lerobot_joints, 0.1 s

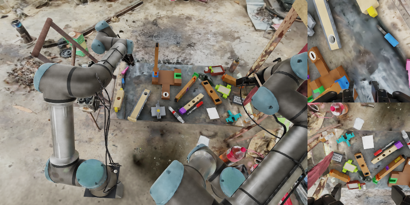R joints 46 -127 111 -96 -71 -42, 375 -360 412, 48 0 -88, -3 100 -2, 88. L joints 84 -52 71 -109 -119 25, 730 234 146, -4 -48 -88, 50 75 -43, 35. Camera -135 47 1015, 54 1 -84, 6 -100 2
{"right_j1.pos": 45.7, "right_j2.pos": -126.9, "right_j3.pos": 111.2, "right_j4.pos": -95.9, "right_j5.pos": -70.6, "right_j6.pos": -42.4, "right_grip.pos": 100, "left_j1.pos": 83.8, "left_j2.pos": -52.3, "left_j3.pos": 70.6, "left_j4.pos": -108.9, "left_j5.pos": -118.6, "left_j6.pos": 24.6, "left_grip.pos": 40}

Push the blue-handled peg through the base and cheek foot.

{"right_j1.pos": 45.7, "right_j2.pos": -126.9, "right_j3.pos": 111.2, "right_j4.pos": -95.9, "right_j5.pos": -70.6, "right_j6.pos": -42.4, "right_grip.pos": 100, "left_j1.pos": 83.0, "left_j2.pos": -46.5, "left_j3.pos": 59.1, "left_j4.pos": -89.2, "left_j5.pos": -106.9, "left_j6.pos": 3.4, "left_grip.pos": 40}
